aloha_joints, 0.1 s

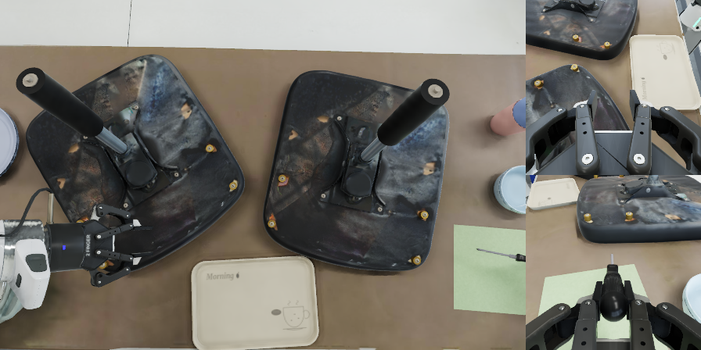R joints -50 14 -8 -119 43 82 -146, 376 -631 127, 22 86 -47, 97 -25 -2, 26. L joints -31 -26 21 -143 -44 120 101, 422 224 231, 5 -73 -68, -100 -7 0, 45. Camera 450 15 874, 15 -1 -99, 1 -100 1
[-0.536, -0.453, 0.373, -2.493, -0.766, 2.090, 1.768, 0.51, -0.865, 0.237, -0.135, -2.070, 0.754, 1.427, -2.541, 0.30]

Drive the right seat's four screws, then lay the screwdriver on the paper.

[-0.536, -0.453, 0.373, -2.493, -0.766, 2.090, 1.768, 0.51, -0.882, 0.360, -0.131, -1.948, 0.719, 1.390, -2.603, 0.00]
